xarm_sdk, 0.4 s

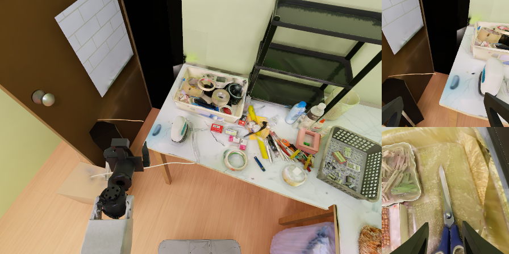R 81 -812 73, 46 -32 -83, -56 -83 1, 35. L 455 258 248, 94 2 -33, 1 -100 -3, 89. Base. Camera 162 60 835, 53 -1 -85, 0 -100 1
right.set_servo_cartesian([81.0, -811.5, 72.8, 179.1, -33.8, -33.6])
right.set_gripper_position(335)
left.set_servo_cartesian([454.7, 258.1, 247.6, -174.2, -70.6, -4.8])
left.set_gripper_position(844)
base.move(0.0, 0.0, 0.0)

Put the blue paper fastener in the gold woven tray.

right.set_servo_cartesian([112.7, -765.6, 87.5, 179.9, -34.1, -29.2])
right.set_gripper_position(341)
left.set_gripper_position(843)
